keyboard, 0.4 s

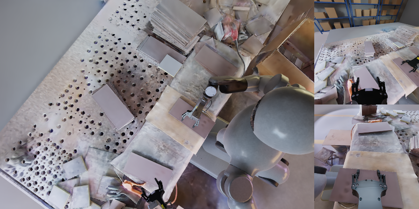R 191 1179 118, -40 67 -63, -84 0 54, 69. L -31 988 -202, -45 60 66, 82 -1 57, 69. Camera 1281, 0 98 19, 100 0 0

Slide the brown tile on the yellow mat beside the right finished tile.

R> a1 f4 s6 i2 e1 l2
